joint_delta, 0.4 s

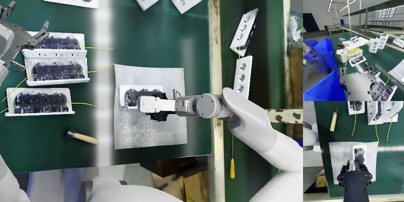R joints 88 48 -93 -116 30 53 60, 320 -72 112, -5 26 -96, 98 18 0, 36. L joints 2 11 -30 -126 0 48 -49, 465 311 223, 93 -29 -23, -30 -96 0, 70. Camera 257 251 851, 10 -40 -91, 14 -90 41

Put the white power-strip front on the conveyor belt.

R478495491505493498478501
